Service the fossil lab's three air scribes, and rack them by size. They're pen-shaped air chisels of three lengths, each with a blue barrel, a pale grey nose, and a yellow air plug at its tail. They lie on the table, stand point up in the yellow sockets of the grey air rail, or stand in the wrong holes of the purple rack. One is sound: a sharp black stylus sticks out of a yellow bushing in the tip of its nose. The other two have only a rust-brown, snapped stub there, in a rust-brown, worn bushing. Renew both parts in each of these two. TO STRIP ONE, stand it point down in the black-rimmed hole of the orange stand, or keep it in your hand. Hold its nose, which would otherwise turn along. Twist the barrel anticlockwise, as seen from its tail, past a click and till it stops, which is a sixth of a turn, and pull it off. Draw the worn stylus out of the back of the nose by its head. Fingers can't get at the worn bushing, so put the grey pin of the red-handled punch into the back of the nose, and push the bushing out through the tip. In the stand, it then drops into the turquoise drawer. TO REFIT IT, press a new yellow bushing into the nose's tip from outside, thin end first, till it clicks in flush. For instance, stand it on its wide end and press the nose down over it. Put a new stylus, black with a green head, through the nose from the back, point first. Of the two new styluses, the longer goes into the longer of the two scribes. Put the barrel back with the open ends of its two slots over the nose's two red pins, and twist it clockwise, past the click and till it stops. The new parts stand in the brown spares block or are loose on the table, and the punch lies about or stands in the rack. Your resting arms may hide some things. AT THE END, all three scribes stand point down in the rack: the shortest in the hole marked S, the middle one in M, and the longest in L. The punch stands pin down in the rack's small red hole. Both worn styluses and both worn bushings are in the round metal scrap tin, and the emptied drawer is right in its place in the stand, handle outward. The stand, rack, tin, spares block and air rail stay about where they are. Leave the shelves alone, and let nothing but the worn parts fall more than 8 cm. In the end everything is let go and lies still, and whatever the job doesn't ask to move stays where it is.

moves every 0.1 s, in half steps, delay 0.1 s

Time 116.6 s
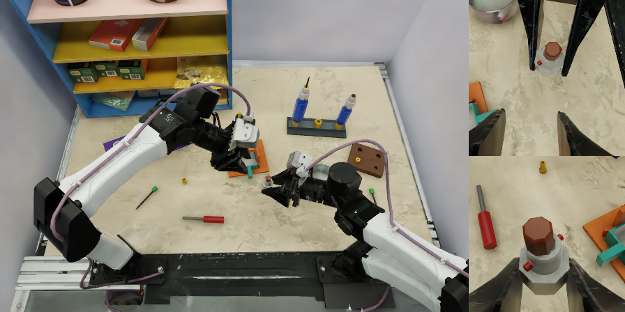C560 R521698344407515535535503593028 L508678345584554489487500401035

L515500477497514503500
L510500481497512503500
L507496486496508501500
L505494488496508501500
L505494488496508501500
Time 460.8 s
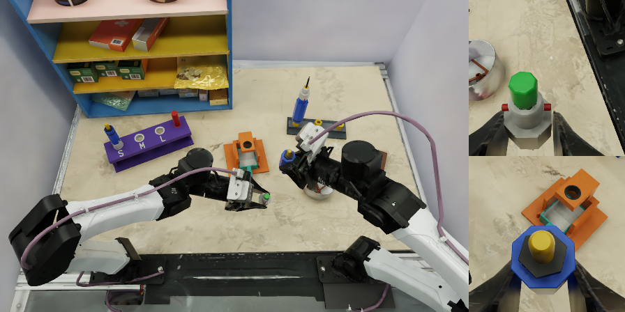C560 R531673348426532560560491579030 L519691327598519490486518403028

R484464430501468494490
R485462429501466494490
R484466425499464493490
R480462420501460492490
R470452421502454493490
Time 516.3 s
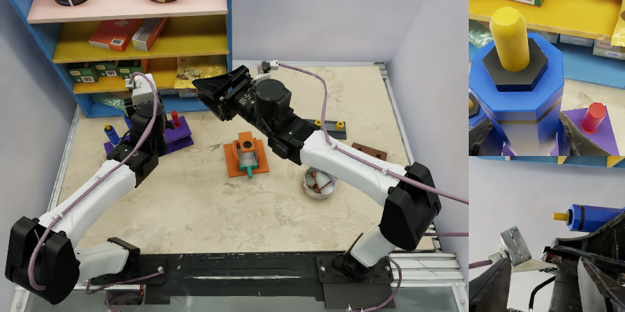C560 R480649383432508573513599501045 L444678393468525591595500533034

L501470554513504497490
L504472539512504498490
L507472528510504499490
L508484519510502499490
L507496518508502501490
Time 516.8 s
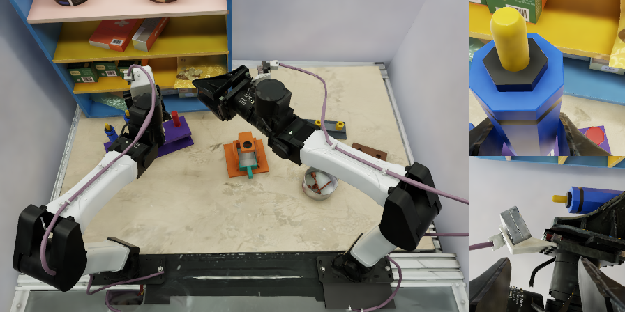C560 R480649383432507573512599501045 L443678398470523592595499532034

L506508516507502499490
L504522515
L503538510
L502546509
L501548507
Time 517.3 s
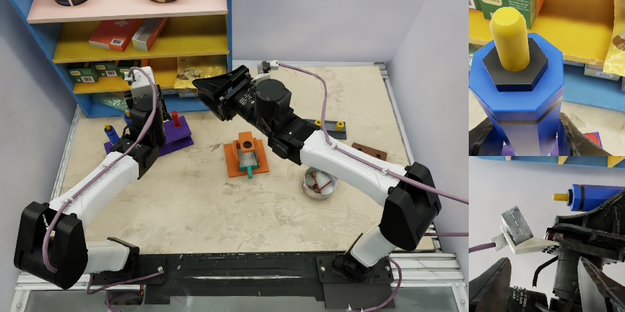C560 R480649383432507573512599501045 L443679399470521593595497531034

L501542507
L501540507
L502538509
L501538507
L501534507
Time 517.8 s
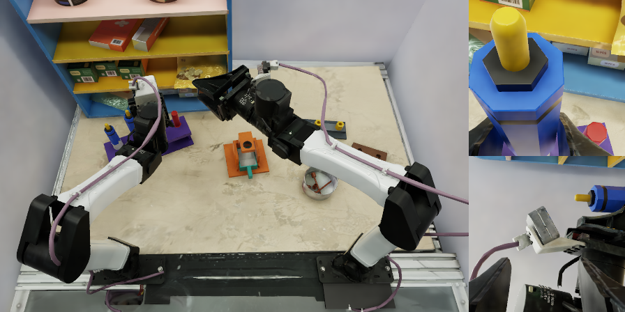C560 R480649383432507573512599501045 L444686399470522593595497531034

L501528507
L501524507
L501524507
L499528506
L498528504
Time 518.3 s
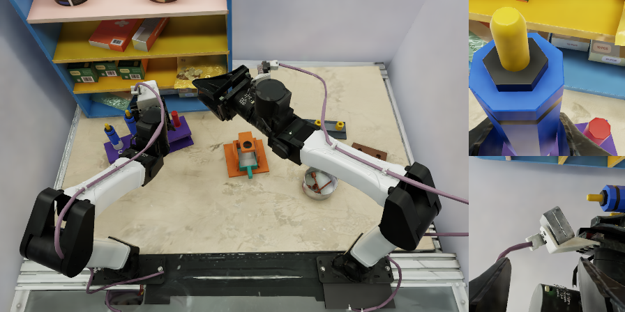C560 R480649383432507573512599501045 L444690400471521593595497531034

L498522504
L498514504
L501508504
L500510503
L500510503
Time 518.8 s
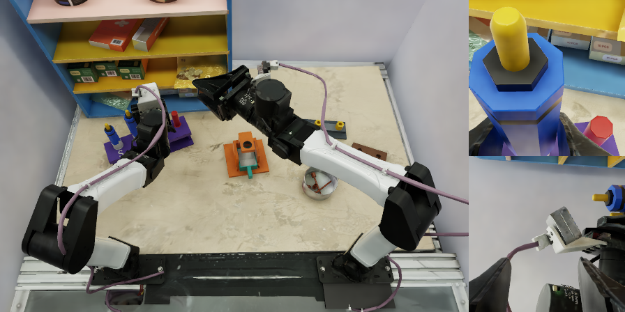C560 R480649383432507573512599501045 L444692400471521593595496531034

L500510500
hold
hold
hold
hold
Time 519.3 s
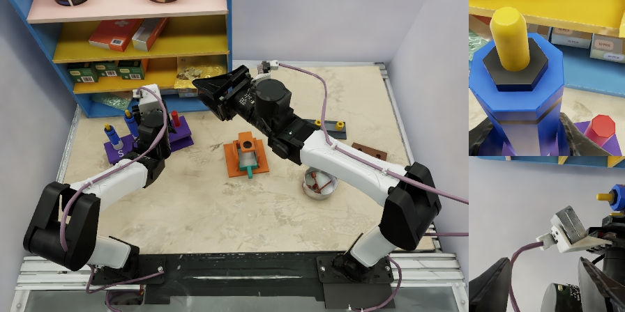C560 R480649383432507573512599501045 L444693400471520593595497531034

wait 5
L497498500502498499490
L497494500
L497494500
L497494500
L497494500
L497494500
L497494500
L497494500
L497494500
L497494500
L498494501
L498494501
L498494501
L498494501
L500494500
L501496502
L501496502
L501496502
L501496502
L501496502
L501496502
L501496502
L501496502
L501496502
L501496502
L501496502
L501496502
hold
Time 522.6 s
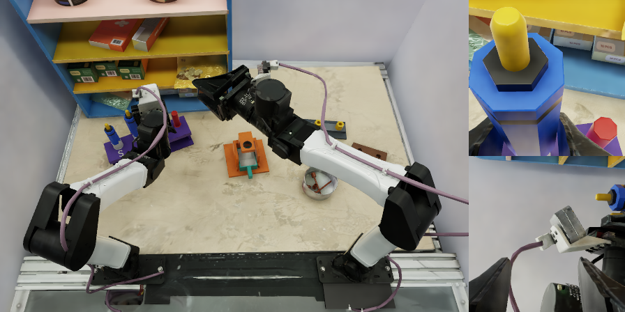C560 R480649383432507573512599501045 L443693400470520593595497531034

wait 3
L500504500
L500510500
L501512502497500503490
L501518502
L501520502
L501526502494500502490
L501524502494500502490
L501526502494500502490
L501526502494500502490
L501524502494500502490
L501524502494500502490
L501524502494500502490
L501524502495500504490
L501516502
L500508500
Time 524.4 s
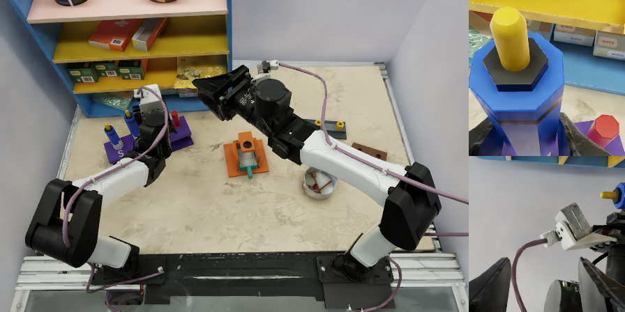C560 R480649383432507573512599501045 L443695401470522593595498532034

hold
hold
hold
hold
L497504497
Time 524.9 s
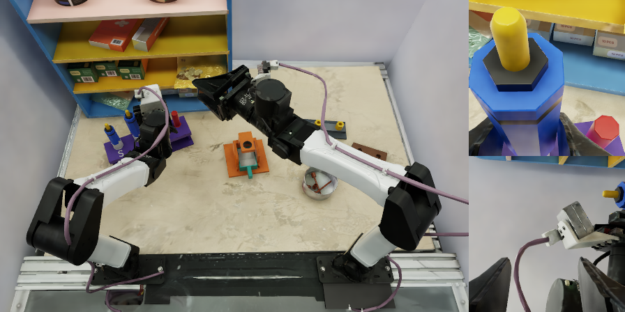C560 R480649383432507573512599501045 L443695401469521593595498532034

L497504497
L499506496
L499506496
L500506497
hold
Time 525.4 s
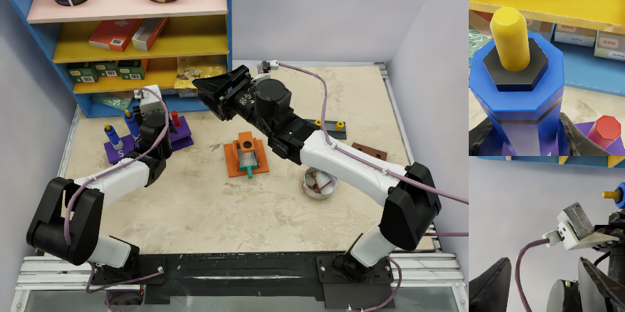C560 R480649383432507573512599501045 L443695401469521593595498532034

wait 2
L500508500
L500512500499502498490
L500518500
L501522502
L504520502
L504516502
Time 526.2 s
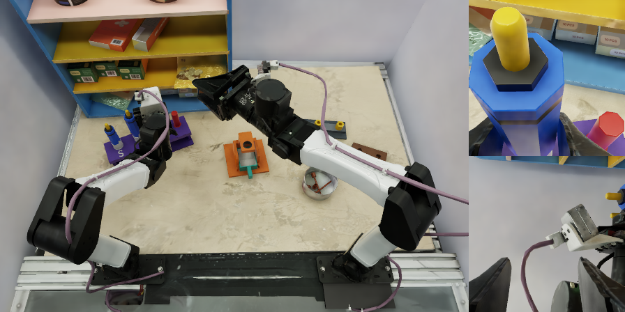C560 R480649383432507573512599501045 L443697400469521593595498532034

L504510502499504498518
L504506502499504498518
L504506502499504498517
L504512499
L503516497
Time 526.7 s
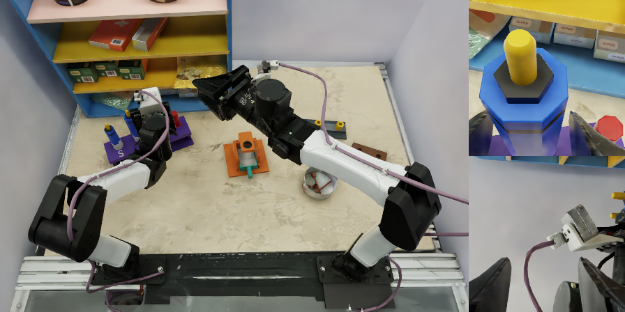C560 R480649383432507573512599501045 L443696401469519593595497532051

L502516496494502502500
L500516497
L506512482
L511508470
L514500457
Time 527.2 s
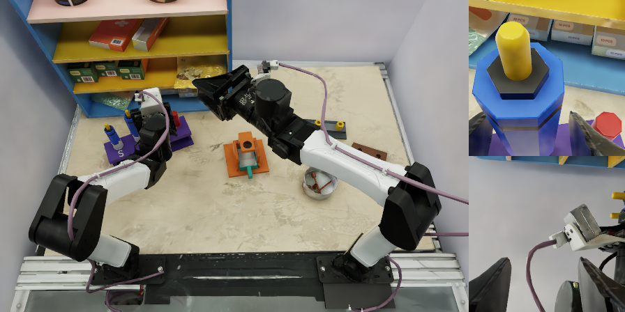C560 R480649383432507573512599501045 L444698401471520593595497531051

L516488450
L513472450
L508470454503496497500
L504478461500494497500
L504478455499494498500
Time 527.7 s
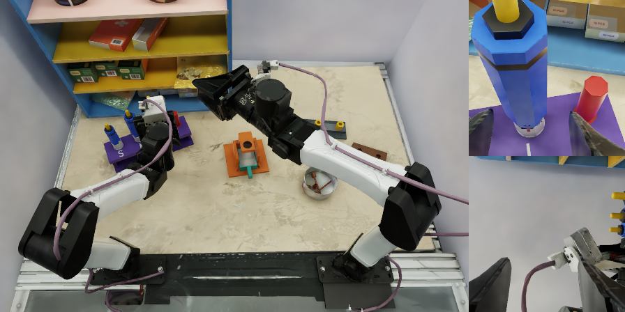C560 R480649383432507573512599501045 L447696393473521594596499528051

L506476448499494498500
L504480455
L497486469499494498500
L492498484497492500500
L493506488496494501500
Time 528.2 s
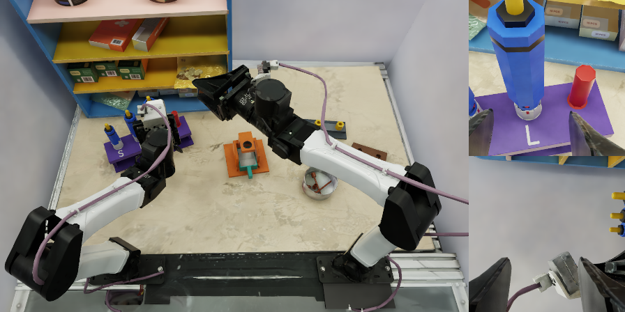C560 R480649383432507573512599501045 L449692388473520594596497528051

L495502491
L496500493
L498498494
L499496496
L500494497
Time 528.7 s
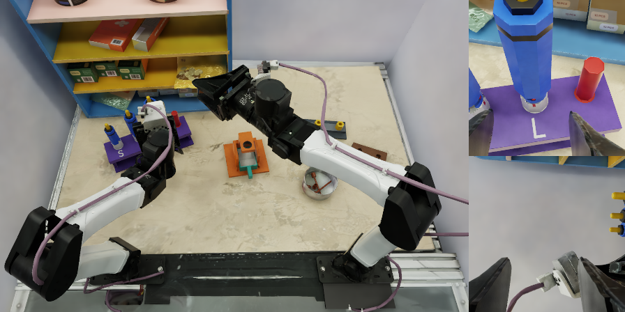C560 R480649383432507573512599501045 L448694387471522593595499530051

L499492498
L500494500
hold
hold
hold
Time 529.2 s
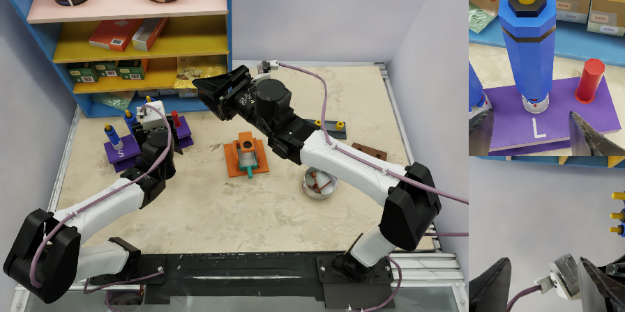C560 R480649383432507573512599501045 L448693386470521593595498531051

hold
hold
hold
hold
hold
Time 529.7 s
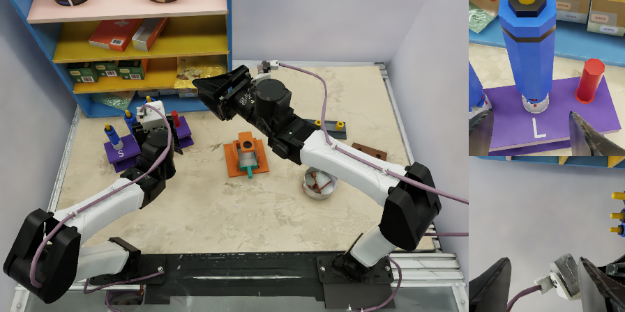C560 R480649383432507573512599501045 L448693386470521593595498531051

hold
hold
hold
hold
hold
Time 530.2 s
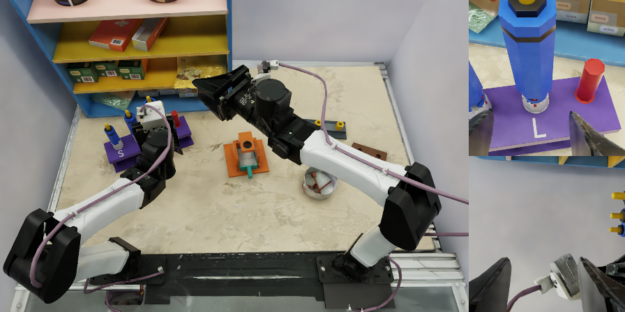C560 R480649383432507573512599501045 L448693386470521593595498531051

done
